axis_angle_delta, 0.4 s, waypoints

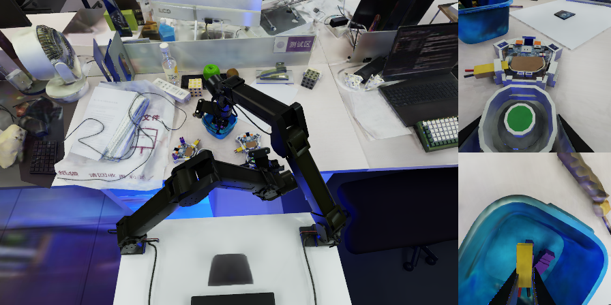R 445 18 50, 22 18 -96, 95 -25 17, 13. L 279 -109 17, 89 14 -44, 16 -99 1, 62. Camera -171 -9 830, 52 0 -85, -4 -100 -2

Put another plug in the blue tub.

right position: 0.5 -0.2 0.0; rotation: -0.20 -0.84 -0.51 1.4; gripper: 0.0
left position: -0.1 0.3 -0.8; rotation: 0.28 0.96 0.00 1.7; gripper: 2.1
